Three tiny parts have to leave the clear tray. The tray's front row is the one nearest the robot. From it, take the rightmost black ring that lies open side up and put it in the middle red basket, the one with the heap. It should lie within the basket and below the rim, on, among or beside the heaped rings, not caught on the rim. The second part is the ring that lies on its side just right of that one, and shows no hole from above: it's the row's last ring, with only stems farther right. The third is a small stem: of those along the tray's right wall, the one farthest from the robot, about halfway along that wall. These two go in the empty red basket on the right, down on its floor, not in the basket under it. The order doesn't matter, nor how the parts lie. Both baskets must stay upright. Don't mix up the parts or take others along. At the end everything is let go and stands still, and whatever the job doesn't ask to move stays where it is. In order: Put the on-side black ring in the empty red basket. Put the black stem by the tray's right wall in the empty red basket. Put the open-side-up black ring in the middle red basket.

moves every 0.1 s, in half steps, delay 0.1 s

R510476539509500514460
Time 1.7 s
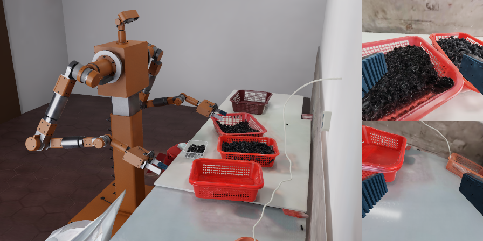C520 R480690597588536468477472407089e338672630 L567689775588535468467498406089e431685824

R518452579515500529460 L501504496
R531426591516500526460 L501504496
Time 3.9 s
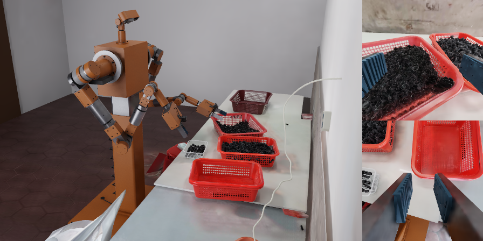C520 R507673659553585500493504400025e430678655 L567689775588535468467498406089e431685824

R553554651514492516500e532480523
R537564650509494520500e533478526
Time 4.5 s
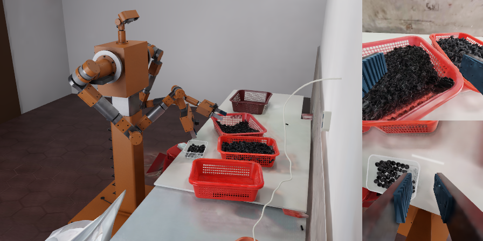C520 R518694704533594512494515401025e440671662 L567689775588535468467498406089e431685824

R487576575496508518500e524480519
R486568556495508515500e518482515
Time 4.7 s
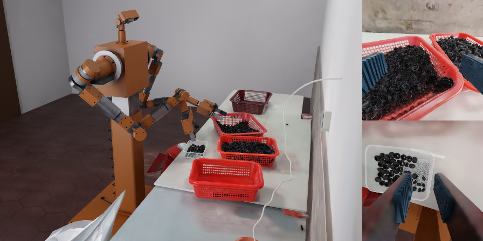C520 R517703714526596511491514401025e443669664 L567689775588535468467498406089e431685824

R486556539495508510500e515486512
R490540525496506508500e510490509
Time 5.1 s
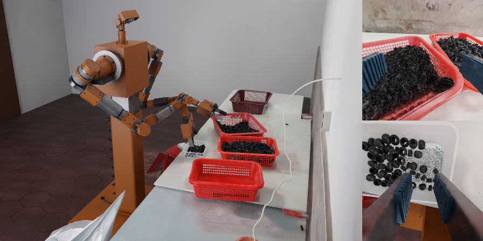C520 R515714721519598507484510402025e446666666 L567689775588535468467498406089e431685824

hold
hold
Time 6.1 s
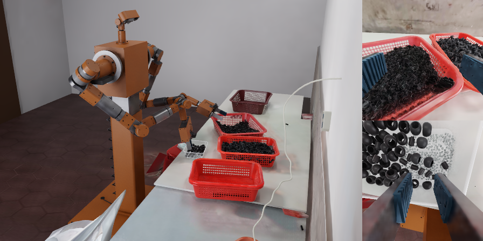C520 R512720724519598508484511402025e443668667 L567689775588535468467498406089e431685824

R496510501498498501500e504500492
R496512501e505500490
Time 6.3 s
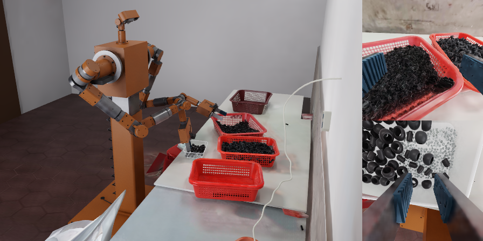C520 R511722724519598507485510402025e442669667 L567689775588535468467498406089e431685824

R496512499
R496512499
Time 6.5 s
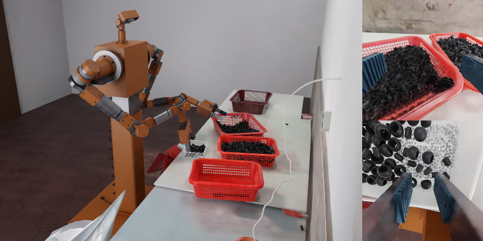C520 R511723724519598506485509402025e443669666 L567689775588535468467498406089e431685824

R496510501
R496510501
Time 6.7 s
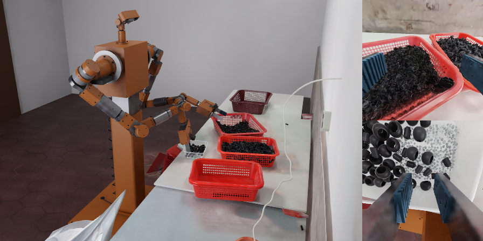C520 R511724724520598506485509402025e442669666 L567689775588535468467498406089e431685824

R496510501
R496508501
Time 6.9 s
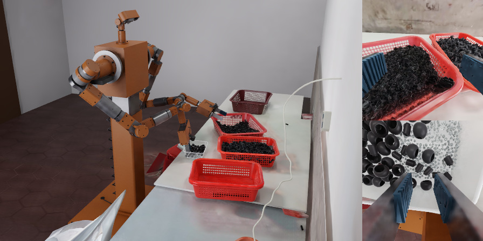C520 R510725724519598506485509402025e442669666 L567689775588535468467498406089e431685824

R498504501
hold
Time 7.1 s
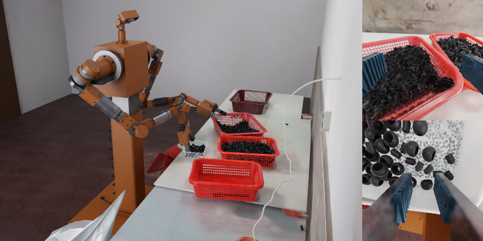C520 R510726725519598507485510402025e442670666 L567689775588535468467498406089e431685824

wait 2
R499504498
R499506496
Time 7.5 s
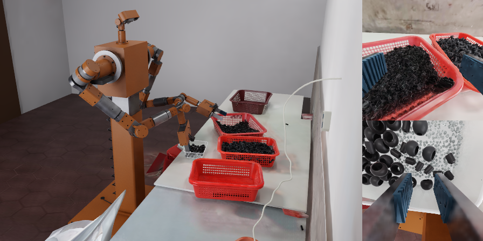C520 R510726724519598507485510402025e441670666 L567689775588535468467498406089e431685824

R499506496
R499508498
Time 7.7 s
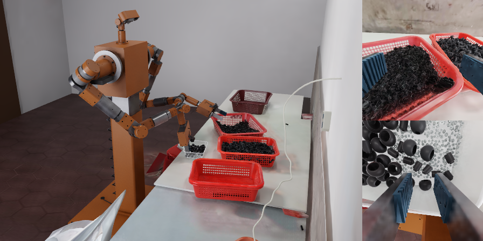C520 R510727724519598506485509402025e441670665 L567689775588535468467498406089e431685824

R501508497
R501508496
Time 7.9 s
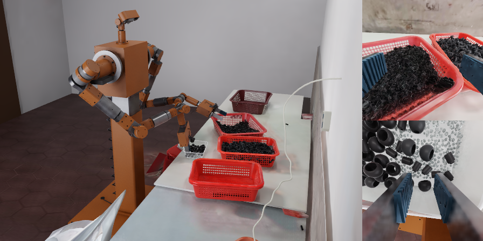C520 R510728724519598507485510402025e441670665 L567689775588535468467498406089e431685824

R499504498
hold
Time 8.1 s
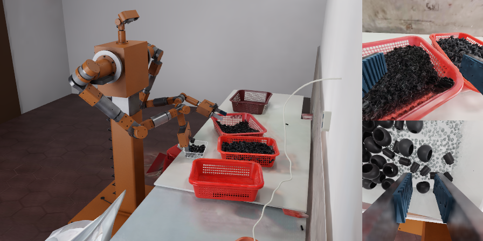C520 R510728723519598506485509402025e441670665 L567689775588535468467498406089e431685824

hold
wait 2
R500500500500500500486
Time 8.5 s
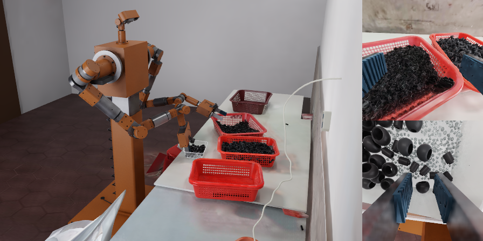C520 R510728723519598506485509402025e441670665 L567689775588535468467498406089e431685824

R500500500500500500486
R500500500500500500493
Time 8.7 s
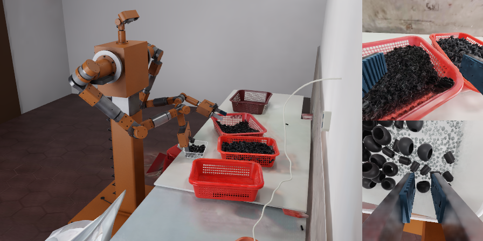C520 R510728724519598507485510402017e441670665 L567689775588535468467498406089e431685824

hold
hold
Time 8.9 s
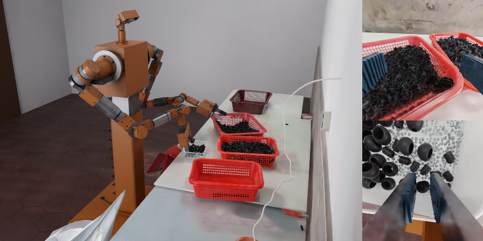C520 R510728724519598507485510402016e441670665 L567689775588535468467498406089e431685824

hold
R500500500500500500506
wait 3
R504480499
R506460498
R514436486499498498500
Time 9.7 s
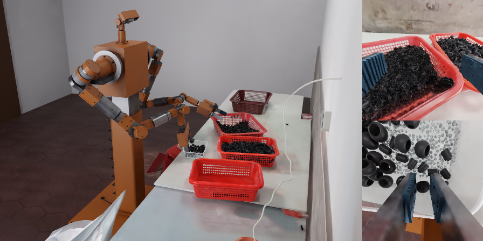C520 R509727722518598506485508402016e441670665 L567689775588535468467498406089e431685824

R520420474499496498500
R530426449498490501500
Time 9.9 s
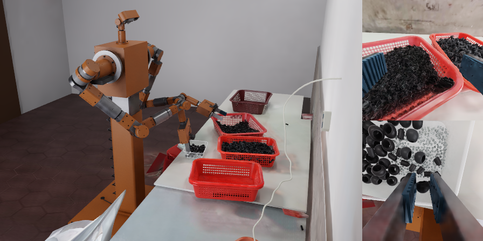C520 R511719721519598505486508401016e444669664 L567689775588535468467498406089e431685824

R537438427498484501500
R541444415496486499500
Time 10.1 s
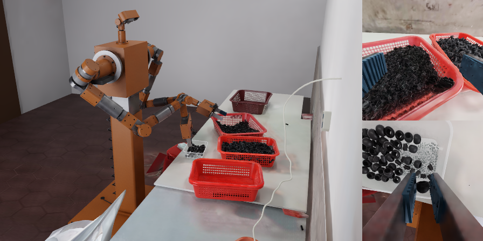C520 R513712716518598506491508401016e448667660 L567689775588535468467498406089e431685824

R539446414496486499500
R538444416497484499500
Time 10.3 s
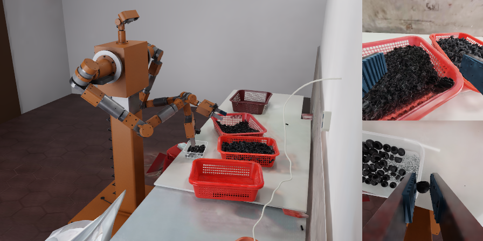C520 R518706706517598505497506400016e452665654 L567689775588535468467498406089e431685824

R539444414496484499500
R539444414496486501500
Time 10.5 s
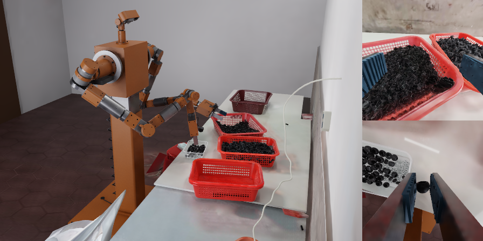C520 R521700698516598505503505400016e456662648 L567689775588535468467498406089e431685824

R540444415496486501500
R540444415496486499500
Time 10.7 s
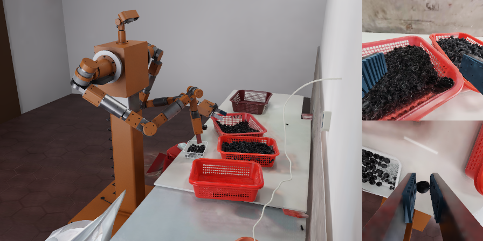C520 R525694689516599505509504400016e460658642 L567689775588535468467498406089e431685824

R537444414496486499500
R537444414496484501500
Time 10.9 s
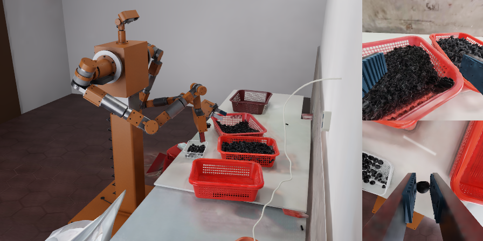C520 R529689680515599505515502401016e464654636 L567689775588535468467498406089e431685824

R537444414496484501500
R537442414496486499500e524460461
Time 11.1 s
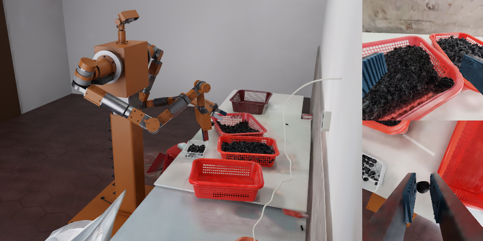C520 R532683671514599504522501402016e467650630 L567689775588535468467498406089e431685824

R538442416496486499500e523460468
R522466454500492500500
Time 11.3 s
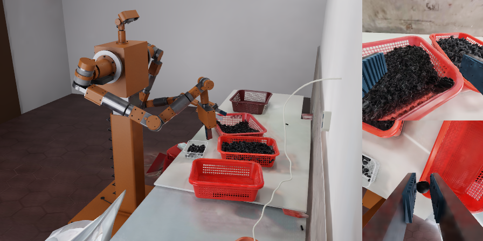C520 R536677662514599504528500404016e470646626 L567689775588535468467498406089e431685824

R508490487
hold
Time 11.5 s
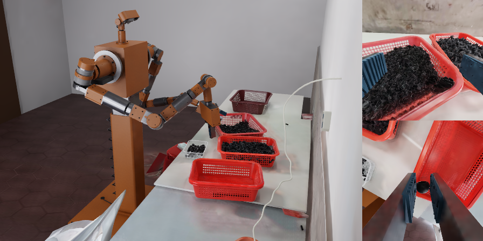C520 R539673657514599504529499404016e471643624 L567689775588535468467498406089e431685824

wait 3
R507512495e499502498
R522546484501494502500e494508494
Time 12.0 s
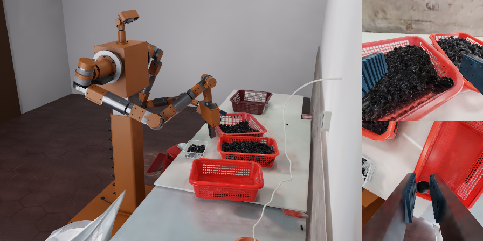C520 R539674657514599504529500404016e471643624 L567689775588535468467498406089e431685824

R539588467501488502500e487516488
R545624448499486503500e483520483
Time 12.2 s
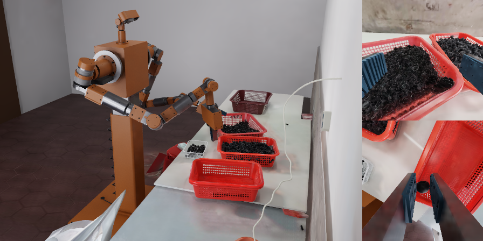C520 R542680656514599505533501406016e470644623 L567689775588535468467498406089e431685824

R537648427497484503500e480524480
R526656414497484503500e478524480
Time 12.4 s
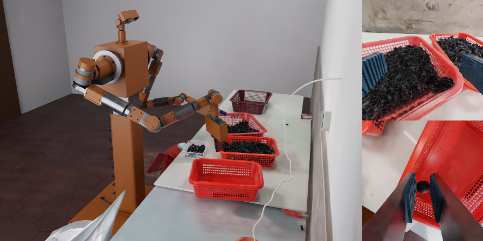C520 R548694650513599506539500408016e468646622 L567689775588535468467498406089e431685824

R510648411494488502500e479522482
R499620422492492503500e482518485
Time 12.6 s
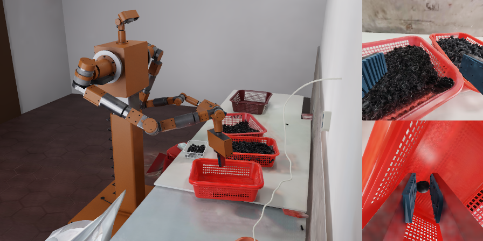C520 R551710641513599505544499410016e466649620 L567689775588535468467498406089e431685824

R494574449494494502500e490510491
R495528481e494504496
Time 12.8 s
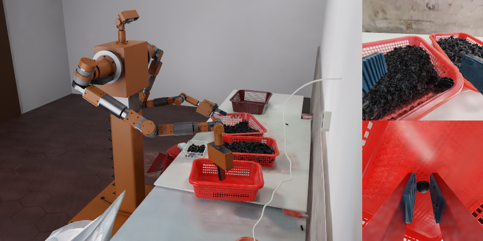C520 R550722633511599502546497411016e464651618 L567689775588535468467498406089e431685824

R499504496
hold
